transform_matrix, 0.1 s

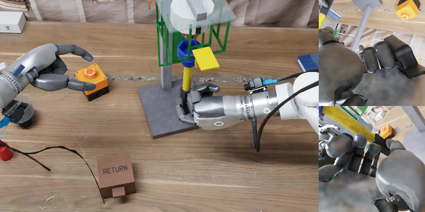R 560 -21 188, 78 60 -19, 60 -80 -4, 19, tips -45 -145 237, -46 -176 237, -11 -127 172, 11 -127 167, 23 -134 139. L 523 197 293, 17 -65 -74, 97 25 1, 67, tips -81 127 220, -82 209 221, -32 148 128, -13 150 125, 2 166 111. Camera -5 -6 892, 60 6 -80, 7 -100 -2
right matrix: 0.179 0.604 0.777 0.560 0.085 -0.796 0.600 -0.021 0.980 -0.042 -0.193 0.188; gripper: 0.019; thumb: -0.045 -0.145 0.237; index: -0.046 -0.176 0.237; middle: -0.011 -0.127 0.172; ring: 0.011 -0.127 0.167; little: 0.023 -0.134 0.139
left matrix: -0.176 0.969 0.174 0.523 0.714 0.247 -0.655 0.197 -0.677 0.009 -0.736 0.293; gripper: 0.067; thumb: -0.081 0.127 0.220; index: -0.082 0.209 0.221; middle: -0.032 0.148 0.128; ring: -0.013 0.150 0.125; little: 0.002 0.166 0.111

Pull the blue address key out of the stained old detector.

right matrix: 0.170 0.607 0.776 0.561 0.093 -0.794 0.601 -0.022 0.981 -0.030 -0.191 0.203; gripper: 0.000; index: -0.045 -0.176 0.237
left matrix: -0.186 0.965 0.187 0.529 0.703 0.263 -0.661 0.201 -0.687 0.008 -0.727 0.290; gripper: 0.070; thumb: -0.081 0.128 0.220; index: -0.082 0.208 0.221
